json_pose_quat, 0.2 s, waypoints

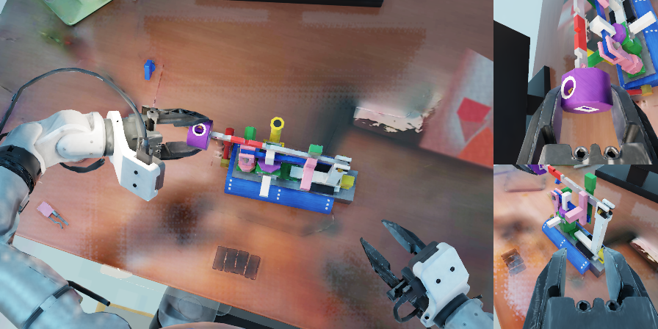R 225 -134 185, 56 76 -34, 81 -59 0, 33. L 304 128 151, 39 -85 -36, -70 -2 -71, 40. Camera 97 3 961, 22 6 -97, 26 -96 0
{"right": {"position": [0.225, -0.134, 0.185], "rotation": [0.258, -0.730, -0.372, -0.511], "gripper": 0.033}, "left": {"position": [0.304, 0.128, 0.151], "rotation": [0.077, 0.442, -0.697, 0.560], "gripper": 0.040}}

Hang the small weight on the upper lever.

{"right": {"rotation": [0.258, -0.731, -0.372, -0.511], "gripper": 0.034}, "left": {"position": [0.308, 0.121, 0.160], "rotation": [0.071, 0.437, -0.693, 0.569], "gripper": 0.000}}
